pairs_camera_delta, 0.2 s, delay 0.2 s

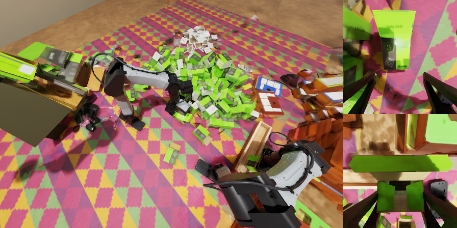R 449 254 516, 20 55 81, -66 69 -31, 68. L 30 -34 701, 11 52 85, -54 75 -39, 97. Camera 711, 0 -44 -90

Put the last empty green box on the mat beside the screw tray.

R: position x=-8 y=+10 z=+14 rotation rx=+0.5 ry=-2.9 rz=+1.5 grip=-3 | L: position x=+2 y=-2 z=-1 rotation rx=+0.5 ry=+0.3 rz=+0.0 grip=+1
